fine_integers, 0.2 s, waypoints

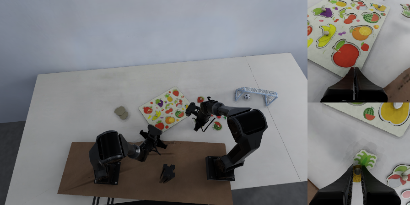R 243 -229 35, 0 0 -100, 80 -60 0, 11. L 191 14 16, 61 -41 -68, -55 -83 0, 0. Camera -98 40 976, 46 -1 -89, -3 -100 -1
24285,-22864,3520,-28039,-14100,-36,1086,19058,1356,1648,25695,-7684,11229,0

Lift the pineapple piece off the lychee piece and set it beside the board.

23871,-22942,2446,-27932,-14300,131,0,18423,1929,668,26058,-7809,10686,0
